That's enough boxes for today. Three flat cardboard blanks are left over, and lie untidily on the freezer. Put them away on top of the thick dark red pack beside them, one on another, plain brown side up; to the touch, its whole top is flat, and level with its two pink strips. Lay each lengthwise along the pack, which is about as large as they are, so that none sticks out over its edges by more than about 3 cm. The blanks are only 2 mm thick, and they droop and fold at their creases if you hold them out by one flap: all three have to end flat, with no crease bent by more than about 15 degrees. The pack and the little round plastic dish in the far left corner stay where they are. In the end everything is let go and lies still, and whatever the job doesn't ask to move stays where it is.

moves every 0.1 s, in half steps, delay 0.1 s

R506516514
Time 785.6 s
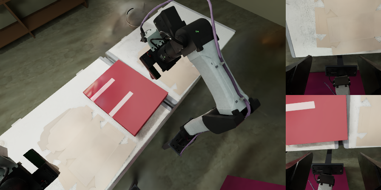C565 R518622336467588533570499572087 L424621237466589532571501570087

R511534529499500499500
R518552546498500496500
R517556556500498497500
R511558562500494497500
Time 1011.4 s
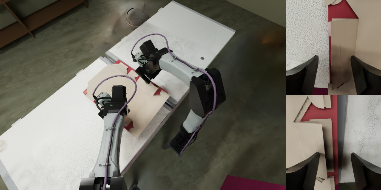C565 R511673357476593528565494576061 L467675299463590525563504578062

R506526500494496497500 L485514475494504500500
R506524500494496497500 L485512475494504500500
R504520498494496497500 L486510474493504499500
R504518498494496497500 L486510474493504499500
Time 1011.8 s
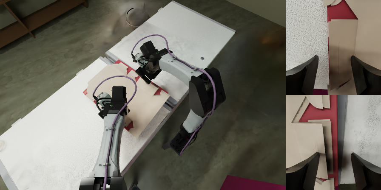C565 R511674357476593528565494576061 L467676300463589526563504577062

R504518498494496497500 L486510474493504499500
R506518500496496499500 L486510474493504499500
R504516498496496499500 L488508475492502500500
R504510498 L489506476492502500500
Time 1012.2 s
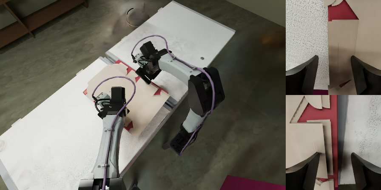C565 R512676358476593527564495576061 L466676299464590526564503577062

R501506499 L495504482493502502500
L499500486
L504496493
L504496496
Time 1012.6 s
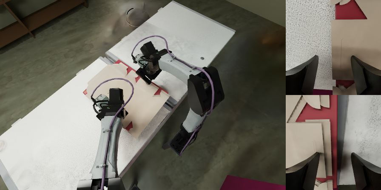C565 R512676358476594526563495577061 L464677296464591523564506576062

L504496501
L504496504
L503498506
L500496506
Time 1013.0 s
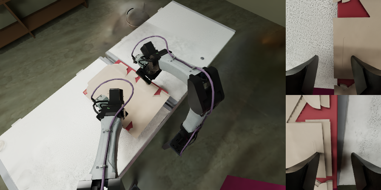C565 R512677358476594526563495577061 L464677295464591522564507576062

L500496506
L500496506
L499496504
L499498504
L500498506
R500486497 L500484506
R500470497 L500470506
R500446497 L500444506
R499420501 L502420510
R505418507506500505500 L494422503511500502500
R514430505509500508500 L488436484513500507500
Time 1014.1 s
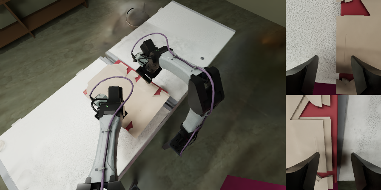C565 R511670358476594526563495577061 L464670295463590521564508576062

R531440499510498512500 L478446458513500509500
R538426500515498516500 L469450442515502514500
R531428499518496516500 L471460455513504512500
R524432500516496515500 L467464465515502511500
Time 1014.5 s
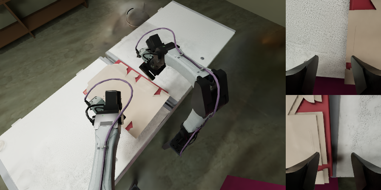C565 R518664360471591530565496576061 L461661283458587525564508577062

R518446498515494514500 L469468480515502511500
R517452496513494512500 L472474483515504511500
R517452496512494511500 L476474491516504509500
R510450498515494511500 L479474500516504509500
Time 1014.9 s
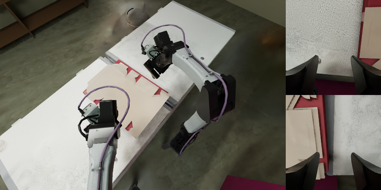C565 R521662360468589531565497576061 L458658277455585527563510577062

R507452498513496509500 L480478507514504508500
R506456497512496508500 L483482509513502507500
R506458497512496508500 L483484509513502504500
R506458497510496507500 L483484509513502504500
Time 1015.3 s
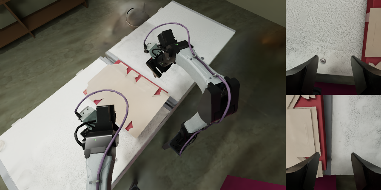C565 R523659360465588533564497576061 L456656274453583528563510577062

R507458495512496508500 L483482509514502505500
R507458495510498507500 L488482510514504505500
R504460496510498507500 L489486517513504504500
R501462493509498505500 L491488522511502502500
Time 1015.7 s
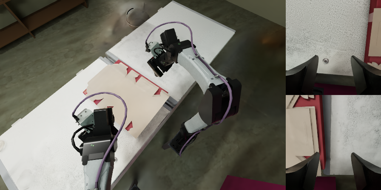C565 R524658361464587533564497576061 L455655272452582530564510576062

R498464493510498504500 L491492524511502502500
R498464493510498504500 L491492524511502502500
R500464494510498504500 L491492524511502502500
R500466494510498504500 L493492523513502501500
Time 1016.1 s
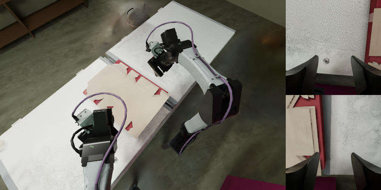C565 R524657360463586535564497577061 L455655273451582531564509576062

R498472496507498504500 L494492522510500501500
R497482497 L498494517508500500500
R499494499 L500496511
L502496507
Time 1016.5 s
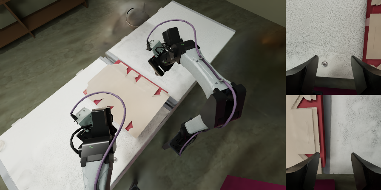C565 R524654359462585536564496577061 L454654275451580533564507577062

R497496503
R499496504
R499496504
R499496504
R499496504
R499496504
R499498504
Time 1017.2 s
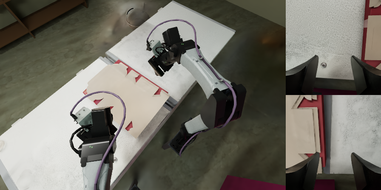C565 R524654360462585536564496577061 L454654275451580534564507577062

hold
hold
hold
hold
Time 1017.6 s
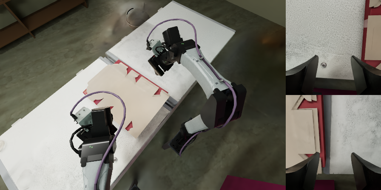C565 R523654360461585537564496577061 L454654275451580534564507577062

hold
hold
hold
hold
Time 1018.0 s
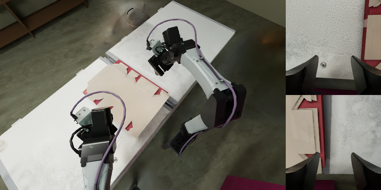C565 R523654360461585537564496577061 L454654275451580534564506577062

hold
hold
hold
hold
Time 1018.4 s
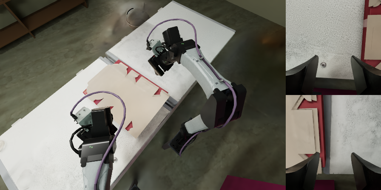C565 R523654360461585537564496577061 L454654275451580534564506577062

hold
hold
hold
hold
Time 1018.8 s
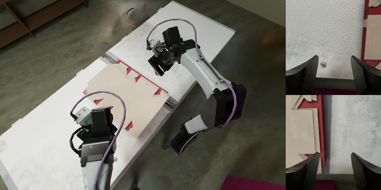C565 R523654360461585537564496577061 L454654275451580534564506577062

done
